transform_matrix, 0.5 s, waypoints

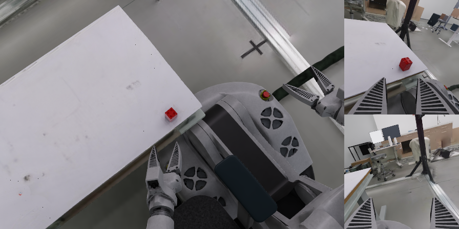R 354 -255 78, 94 3 -33, -5 -97 -23, 119. L 436 243 78, 64 -56 -52, -49 -82 28, 65. Camera 236 379 1390, 20 -16 -97, -61 -79 0
right matrix: 0.330 -0.054 0.942 0.354 -0.238 -0.971 0.028 -0.255 0.913 -0.233 -0.333 0.078; gripper: 0.119
left matrix: 0.585 -0.494 0.643 0.436 -0.081 -0.825 -0.560 0.243 0.807 0.275 -0.523 0.078; gripper: 0.065

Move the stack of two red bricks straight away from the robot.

left matrix: 0.364 -0.854 0.372 0.485 -0.404 -0.504 -0.763 0.226 0.839 0.128 -0.528 0.081
